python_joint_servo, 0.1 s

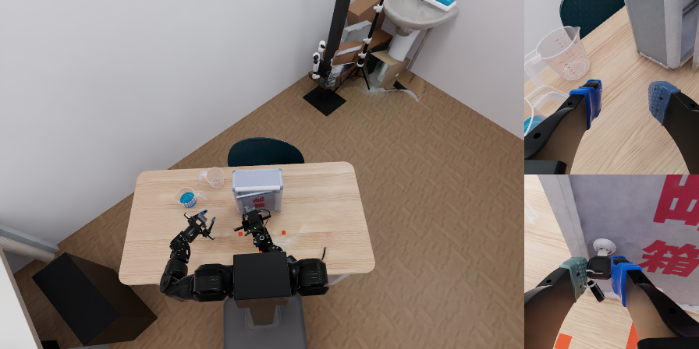R joints 10 4 -40 79 7 -21 -7, 331 52 140, 85 31 -42, 33 -94 -1, 21. L joints -10 -43 23 57 -5 -26 -37, 329 225 132, 79 -53 -31, -61 -72 -33, 41. Camera -115 -17 1320, 47 0 -88, -5 -100 -2
right.servo_j([0.173, 0.070, -0.702, 1.378, 0.116, -0.367, -0.128])
right.gripper.move(0.021)
left.servo_j([-0.176, -0.746, 0.400, 0.990, -0.083, -0.451, -0.648])
left.gripper.move(0.041)

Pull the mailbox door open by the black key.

right.servo_j([0.133, 0.269, -0.749, 1.511, 0.205, -0.231, -0.103])
right.gripper.move(0.018)
left.servo_j([-0.177, -0.747, 0.400, 0.990, -0.082, -0.453, -0.648])
left.gripper.move(0.040)
